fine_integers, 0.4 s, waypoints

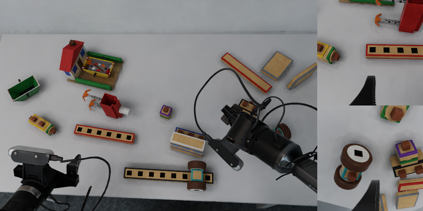R 262 -192 132, 37 -24 -90, 71 69 11, 69. L 171 275 173, 75 -11 -65, -16 -99 -2, 77. Camera 1 -6 849, 41 6 -91, 1 -100 -6
26155,-19175,13248,10736,24618,-1010,6923,17141,27464,17280,28001,-2373,12844,7702

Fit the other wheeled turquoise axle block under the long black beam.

27763,-30475,6537,14968,22110,-3982,6928,17145,27459,17285,27998,-2374,12845,7752
